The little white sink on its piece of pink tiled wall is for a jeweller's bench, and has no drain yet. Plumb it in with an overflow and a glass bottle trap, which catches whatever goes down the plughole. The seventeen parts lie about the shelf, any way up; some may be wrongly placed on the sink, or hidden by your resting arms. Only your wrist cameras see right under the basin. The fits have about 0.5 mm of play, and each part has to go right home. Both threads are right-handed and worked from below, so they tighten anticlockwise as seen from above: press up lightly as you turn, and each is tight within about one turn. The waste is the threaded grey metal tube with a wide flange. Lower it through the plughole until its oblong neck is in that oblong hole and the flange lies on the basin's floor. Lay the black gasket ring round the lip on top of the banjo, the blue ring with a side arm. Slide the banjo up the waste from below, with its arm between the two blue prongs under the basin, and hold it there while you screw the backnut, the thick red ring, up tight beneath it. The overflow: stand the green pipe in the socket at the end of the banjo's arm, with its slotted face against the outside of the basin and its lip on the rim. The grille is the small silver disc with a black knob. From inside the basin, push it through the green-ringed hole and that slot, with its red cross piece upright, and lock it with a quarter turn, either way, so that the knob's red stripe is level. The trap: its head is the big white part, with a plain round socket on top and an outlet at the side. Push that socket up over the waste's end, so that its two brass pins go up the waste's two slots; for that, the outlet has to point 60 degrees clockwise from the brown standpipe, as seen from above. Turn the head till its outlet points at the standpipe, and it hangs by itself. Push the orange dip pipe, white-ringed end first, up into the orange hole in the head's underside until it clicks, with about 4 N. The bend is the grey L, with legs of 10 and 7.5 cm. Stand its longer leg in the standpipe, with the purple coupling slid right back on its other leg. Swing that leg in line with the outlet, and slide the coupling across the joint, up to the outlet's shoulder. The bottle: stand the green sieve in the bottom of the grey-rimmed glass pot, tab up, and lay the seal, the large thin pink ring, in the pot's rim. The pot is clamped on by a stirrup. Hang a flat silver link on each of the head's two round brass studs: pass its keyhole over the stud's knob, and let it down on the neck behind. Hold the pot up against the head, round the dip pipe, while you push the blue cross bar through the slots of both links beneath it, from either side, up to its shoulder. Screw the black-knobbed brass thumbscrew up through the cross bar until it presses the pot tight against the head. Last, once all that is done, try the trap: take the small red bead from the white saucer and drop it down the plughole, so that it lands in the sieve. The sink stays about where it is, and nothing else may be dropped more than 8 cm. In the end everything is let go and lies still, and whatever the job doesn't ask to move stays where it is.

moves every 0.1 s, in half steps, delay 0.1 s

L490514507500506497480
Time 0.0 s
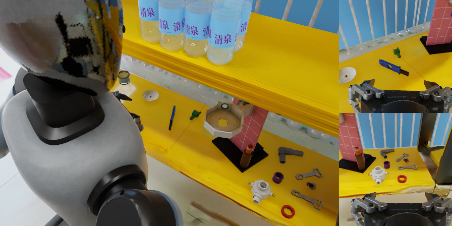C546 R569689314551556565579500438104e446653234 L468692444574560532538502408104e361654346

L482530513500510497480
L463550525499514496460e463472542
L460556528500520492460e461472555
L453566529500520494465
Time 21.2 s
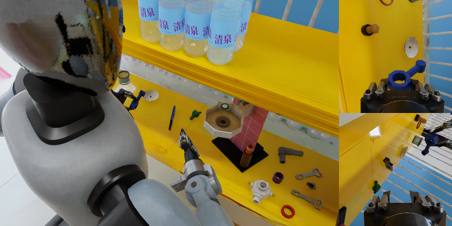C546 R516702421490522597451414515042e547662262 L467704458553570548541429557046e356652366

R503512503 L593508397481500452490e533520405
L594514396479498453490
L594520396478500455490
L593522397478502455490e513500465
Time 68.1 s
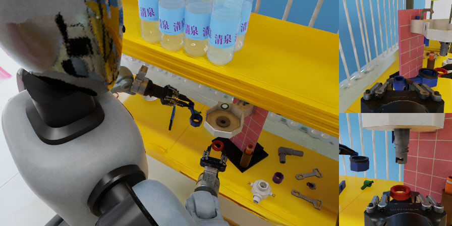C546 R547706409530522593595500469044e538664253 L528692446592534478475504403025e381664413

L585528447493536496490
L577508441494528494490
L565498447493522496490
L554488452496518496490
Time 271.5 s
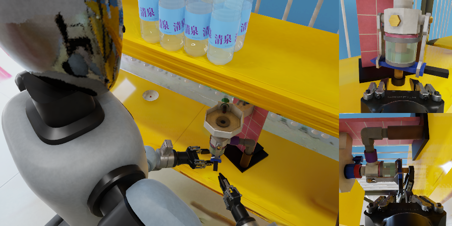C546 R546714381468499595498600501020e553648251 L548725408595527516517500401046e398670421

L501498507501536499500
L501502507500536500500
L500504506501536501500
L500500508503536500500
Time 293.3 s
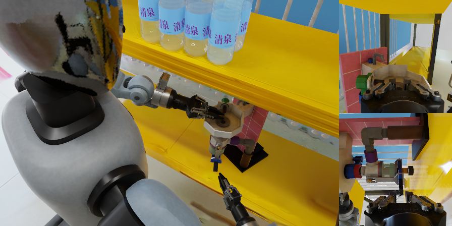C546 R546714381468499595498600501020e553648251 L546663408595520476476500403016e385639440

L453448510
L470466504
L490490499
hold
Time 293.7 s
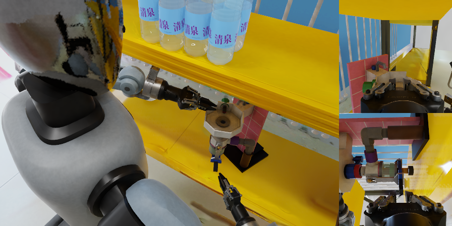C546 R546714381468499595498600501020e553648251 L540657409595520476476500403016e380630442

hold
hold
hold
hold
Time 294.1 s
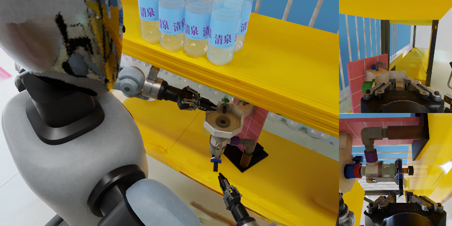C546 R546714381468499595498600501020e553648251 L540657409595520476476500403016e380630442

hold
hold
hold
hold
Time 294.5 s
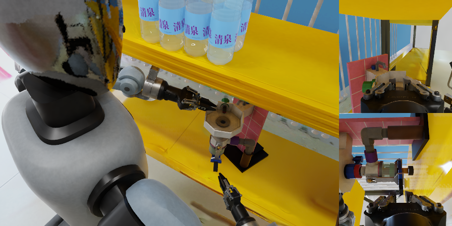C546 R546714381468499595498600501020e553648251 L540657409595520476476500403016e380630442

hold
hold
hold
hold
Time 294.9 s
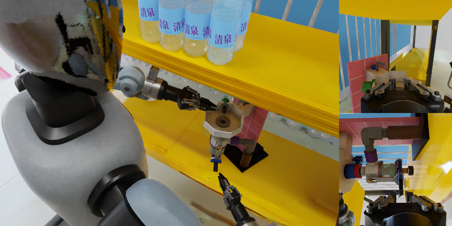C546 R546714381468499595498600501020e553648251 L540657409595520476476500403016e380630442

done
